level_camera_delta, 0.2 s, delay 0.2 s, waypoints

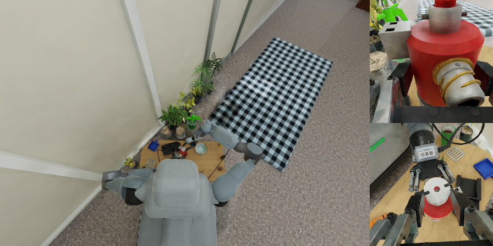R 16 1229 335, -58 72 -38, -56 -2 83, 36. L 19 1334 343, 68 27 68, 71 1 -71, 68. Camera 1557, 2 91 42, 100 -2 0

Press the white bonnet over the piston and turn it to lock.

R499507501499500501464 L500500500500500500459
